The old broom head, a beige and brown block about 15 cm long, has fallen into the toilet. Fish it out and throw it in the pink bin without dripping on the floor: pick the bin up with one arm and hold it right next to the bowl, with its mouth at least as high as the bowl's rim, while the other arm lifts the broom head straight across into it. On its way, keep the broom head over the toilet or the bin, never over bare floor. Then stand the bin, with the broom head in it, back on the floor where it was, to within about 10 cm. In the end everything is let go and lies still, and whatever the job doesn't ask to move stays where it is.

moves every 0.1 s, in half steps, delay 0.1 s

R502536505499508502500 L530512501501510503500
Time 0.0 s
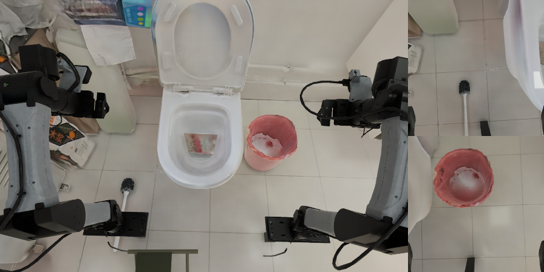C563 R595644339502590544600500495098 L421645344504589545600500491098

R504574511498516504500 L564524502502520505500
R507610517497526505494 L598536500504532511500
R510616529505532504494 L610536502507534512500
R512614539510536503493 L610534507512532512500
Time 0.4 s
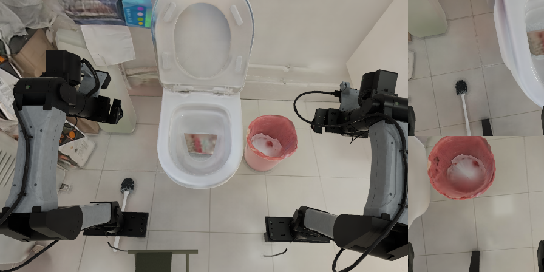C563 R595659338502593537599503487094 L433651343508590542597503475098

R515612547514538502500 L608534510514530513500
R516610550515538501495 L607534514514530513500
R517610553515540501500 L608534515514530511500
R517614553514540502495 L608536519514532511500
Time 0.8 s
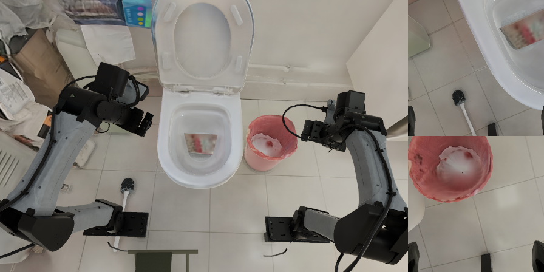C563 R596681340506594533595505470087 L452659342512590543588510453098

R519620553513540502500 L610544520512532512500
R517622553512540503495 L615546520511532514500
R516620554513540502500 L616544518511534514500
R516620554514540502495 L617542516511536514500
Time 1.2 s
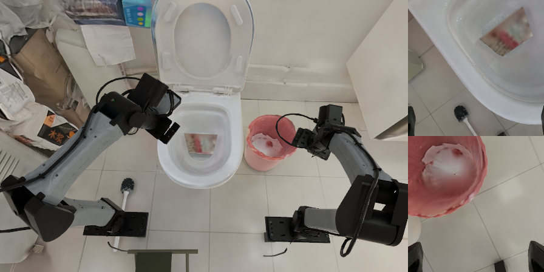C563 R597704343509595529588506453081 L471666343516589543575517436098

R517620553513540502500 L617542516512536512500
R517618553513540500495 L614538517512536512500
R517616553513538500500 L616530518513536511500
R515596547515534501500 L601514520514532507500
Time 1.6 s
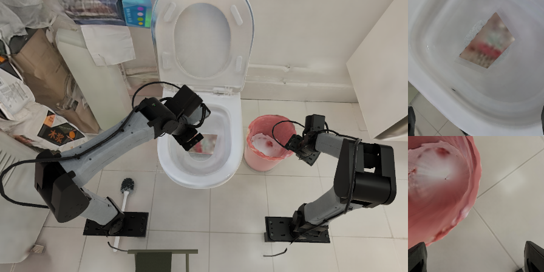C563 R599727347512596525578506437075 L489676343517590540559524422098

R513578542513528500500 L587508518513528504500
R510540534514520498500 L553498515513516502500
R509514527512512497500 L527490513509508500500
R506498520511506496500 L513486511507504499500
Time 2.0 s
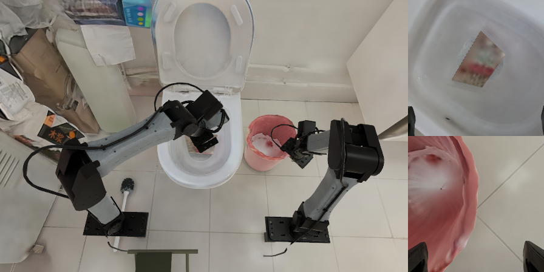C563 R600740350514596526569509428074 L500680345519589541547528416098

R505498513506504496500 L509486509
R504500506 L507488508
L507488508
L506490505
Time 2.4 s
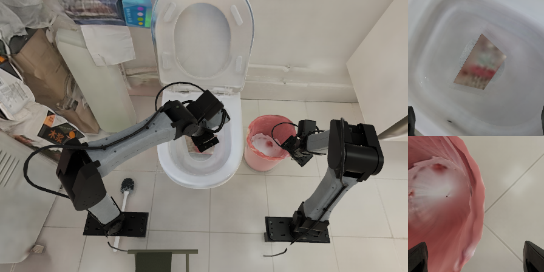C563 R601739353515594529568511427074 L501679345520588542546529416098

L505496503
hold
hold
hold
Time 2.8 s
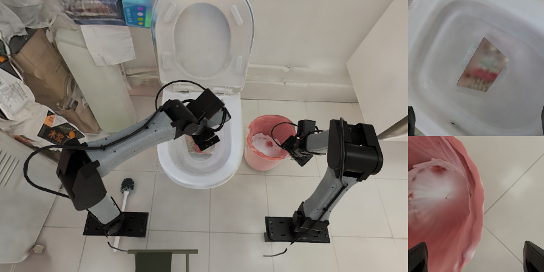C563 R601739353516594529567511427074 L501679346520588543546530417098

hold
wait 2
R504524506 L490528506498510504500
R509550513 L482556514498520508500
R513570520 L471594519498532513500
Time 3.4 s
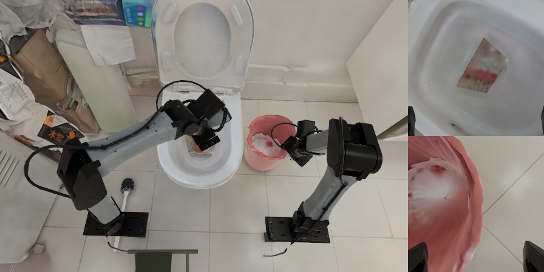C563 R601742352516595528567510427074 L502679346521588544544531416098

R517570528 L461618521496540513500
R517556537507498499500 L464622525496546513500
R520546541510498498500 L474616525497552510500
R518536536510498498500 L481614526498554508500
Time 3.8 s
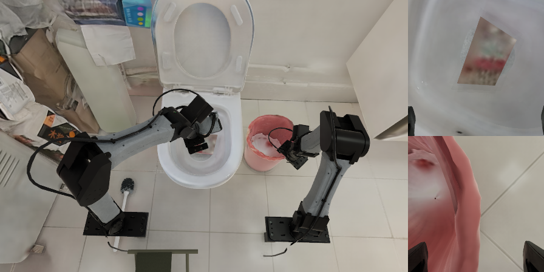C563 R602755355516595525567508426074 L493699351518591537524533408098

R516530528507498499500 L482614524499554506500
R511516519504498500460 L486616524500548504500
R509506513504498500460 L493618523501544503500
R507498508504498500460 L507612523500534500500
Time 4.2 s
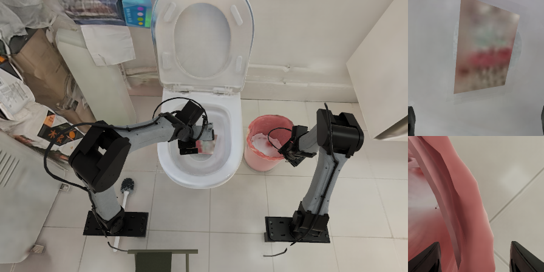C563 R603759358517595528567510427034 L489718355520593532501532405098

R505498503502498501465 L515608525499526497500
R504500500500498500476 L517590519500516496500
R501500498501498503494 L518572518501510494500
R502500501501500503494 L515536514502504492500
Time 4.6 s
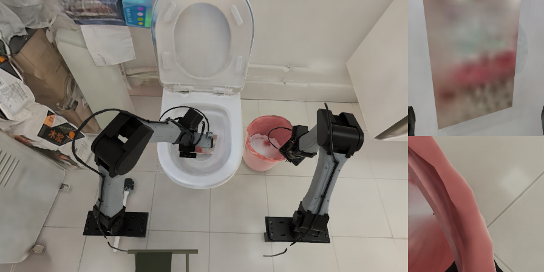C563 R604759358517594528568509427006 L490735358520594529490531405098

R502500501502500501494 L513510511500502491500
L510496507500502491500
L505496503497502492500
L502502496496502494500
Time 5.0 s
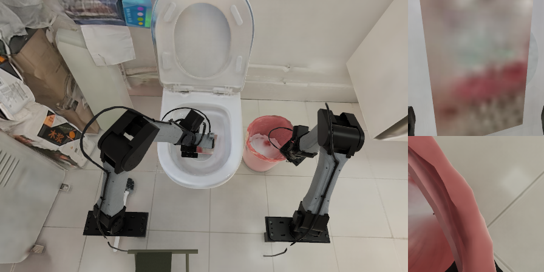C563 R604759358517595528568510427006 L491736360522593531490534406098

L499504493494500495500
L496504494495500496500
L496504494
L496504494
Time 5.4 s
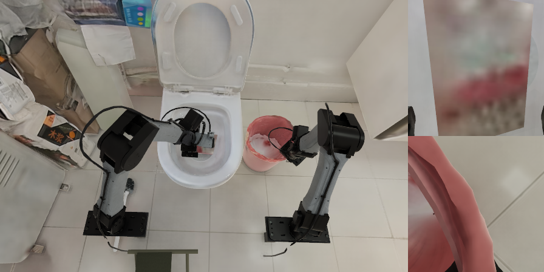C563 R604759358517594528568510427006 L492736361525592530491533406098

L497504492
L495504493
L495504493
L497502496
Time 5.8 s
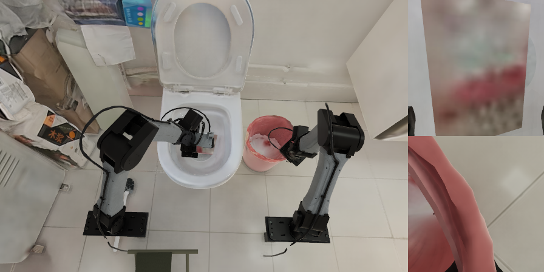C563 R604759358517594528568510427006 L492736360525592529491532406098

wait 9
R500464500 L503508508
R500430496 L505518513502502496500
R500394482498496495495 L509530518
R500362478501494489495 L511544519
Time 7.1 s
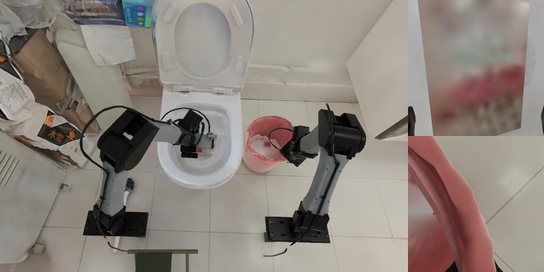C563 R603755355517595527568509427006 L492738360525592530491533406098

R500352467502492483495 L515548520
R499358446496492480494 L518544522
R495368429491490478495 L520538523
R494374417486488478495 L519536520
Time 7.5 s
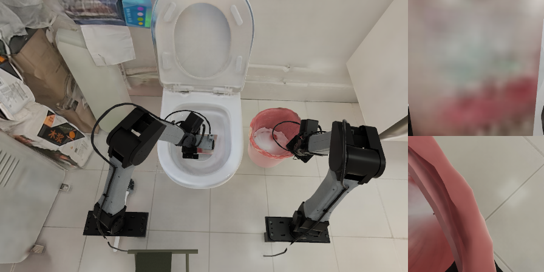C563 R604734353523592533571508430006 L493745362525592529491532406098

R493376412485488475495 L515526514
R494376411485488475495 L511516510
R489382408486488473495 L508508506499500497460
R485386402484488472495 L508506506499500497460
